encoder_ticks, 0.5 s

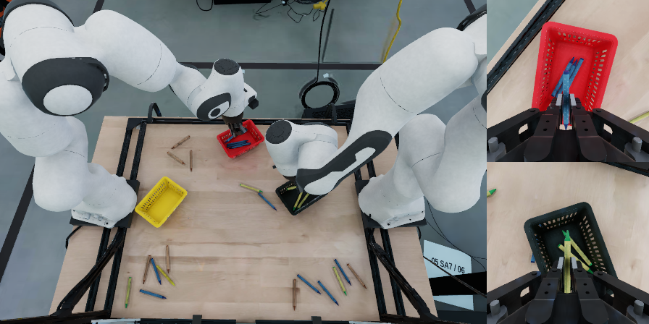R joints 7 -3 -19 -161 -2 139 114, 47 -178 104, -4 -31 -95, -97 -21 11, 7. L joints 14 13 18 -141 -11 153 -47, 251 47 111, -1 -3 -100, -75 -66 2, 8. Camera -312 4 1016, 44 1 -90, 1 -100 -1
2125,2015,1836,220,2024,3633,3349,7,2212,2191,2254,448,1923,3792,1510,8

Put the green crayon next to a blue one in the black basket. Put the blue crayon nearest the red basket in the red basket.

2147,2153,1871,226,2117,3718,3328,2,2233,2341,2209,530,1866,3841,1578,3
